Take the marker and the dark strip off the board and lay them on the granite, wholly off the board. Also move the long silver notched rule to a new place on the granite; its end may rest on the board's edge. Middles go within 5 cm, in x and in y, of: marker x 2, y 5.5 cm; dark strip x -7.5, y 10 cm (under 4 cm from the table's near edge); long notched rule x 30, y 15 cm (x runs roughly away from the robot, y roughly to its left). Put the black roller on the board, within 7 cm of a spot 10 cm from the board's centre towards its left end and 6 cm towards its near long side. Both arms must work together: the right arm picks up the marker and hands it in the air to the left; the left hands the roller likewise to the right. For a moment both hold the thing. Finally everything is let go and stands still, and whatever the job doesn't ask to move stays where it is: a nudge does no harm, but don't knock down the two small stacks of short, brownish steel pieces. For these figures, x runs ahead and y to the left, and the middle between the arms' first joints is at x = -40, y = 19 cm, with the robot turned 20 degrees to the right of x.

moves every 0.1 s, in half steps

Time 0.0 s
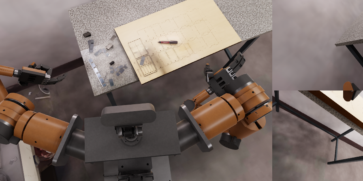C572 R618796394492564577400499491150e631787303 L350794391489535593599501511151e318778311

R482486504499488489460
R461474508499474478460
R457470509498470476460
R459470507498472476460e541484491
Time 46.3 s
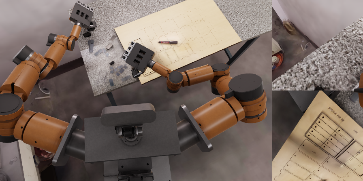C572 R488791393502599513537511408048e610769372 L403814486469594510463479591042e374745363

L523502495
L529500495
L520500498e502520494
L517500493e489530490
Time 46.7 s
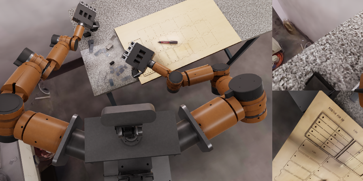C572 R488791393502599513537511408048e610769372 L407814485468594510464478591043e377746363

L519502487
L524502485
L523502482500504500500
L522504480500508500500
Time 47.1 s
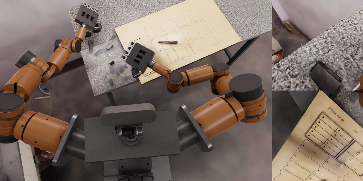C572 R488791393502599513537511408048e610769372 L411814482468594510464478591043e375751360

L520504479500506500500
L511502487
L511504485499504497500
L515502480500508500500
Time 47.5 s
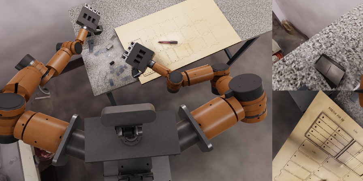C572 R488791393502599513537511408048e610769372 L415814478469594512469478592042e371757357

L514502477500508500500
L511502480
L511502480500506500500
L516502478500508500500
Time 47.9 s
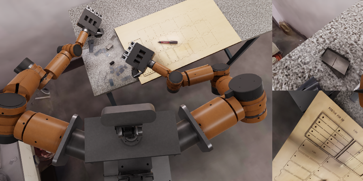C572 R488791393502599513537511408048e610769372 L418814475470594513473478594042e367761355

L514502477502508501500
L514502477500508500500
L512502477500506500500
L512502477500506500500
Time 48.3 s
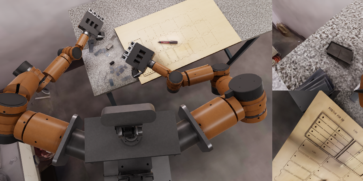C572 R488791393502599513537511408048e610769372 L421813470470594516478477595042e364765352

L513502475500508500500
L512502477500508500500
L512502477500506500500
L513502475500506500500
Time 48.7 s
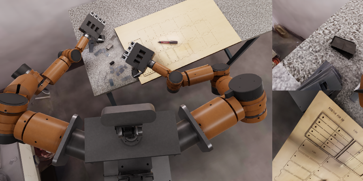C572 R488791393502599513537511408048e610769372 L424813464470594518484477596042e360768349

L513502475498508499500
L510502476498508499500
L510502476500508500500
L512502477500508500500
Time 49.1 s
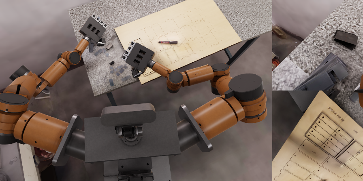C572 R488791393502599513537511408048e610769372 L426814459472594519490477597042e358770346

L512500477500506500500
L512500477500506500500
L518470483
L501454496
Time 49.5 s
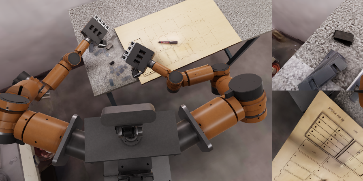C572 R488791393502599513537511408048e610769372 L429809456471593521494476597043e362775341

L494430498498498493500
L494450500
L492490499
hold
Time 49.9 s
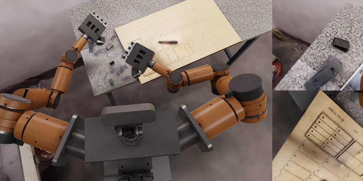C572 R488791393502599513537511408048e610769372 L428802455472594520493477597043e376782332

hold
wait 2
R499498497495502502500e498500499
R494492492480506508500e498506493
R488482485464510519500e498514487
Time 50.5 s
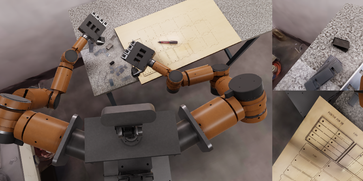C572 R488790393500600506535506407048e609769372 L428802455472594520493477597043e376782332

R484472480447514531500e499520478
R482460479433518536500e498526470
R481448483419522544500e494532462
R484436490409526551500e497536454
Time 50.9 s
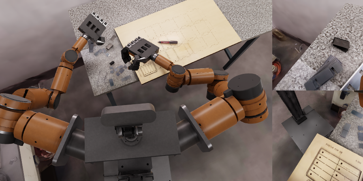C572 R483779388464580452526460412047e609776364 L428802455473594520493477597043e376782332

R494428504403528554500e496536450
R507424523398530558500e496538444
R521428543393534559500e496538437
R538438562393534559500e495534435
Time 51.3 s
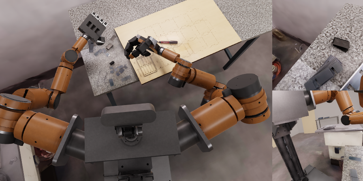C572 R486763395429504430538418457047e608783352 L428802455473594520493477597043e376782332

R553452575397534560500e498532432
R568474585403536556500e498528432
R577496583409534551500e495524433
R579514578418530548500e496520437
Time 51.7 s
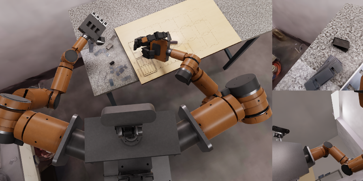C572 R500759413429434474568426503047e607789338 L428802455473594520493477597043e376782332

R577528566431526542500e496514444
R567534552442522533500e497510454
R551528536458516524500e496506467
R531518519477510513500e498504480
